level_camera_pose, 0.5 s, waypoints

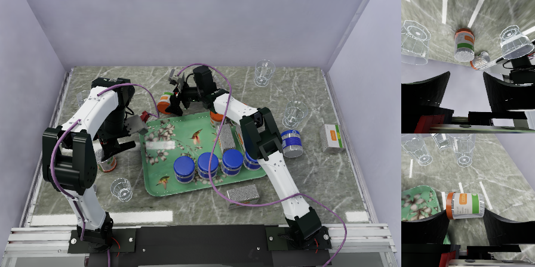R -107 925 702, -92 35 20, 22 1 98, 77. L -308 832 442, -26 95 -17, 48 -2 -88, 86. Camera 962, 2 86 51, 100 -2 0
R473731425408535520522501598077 L423708361474595483548498412086

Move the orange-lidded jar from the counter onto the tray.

R474731426409535520522501598036 L420710361469594489533500406086
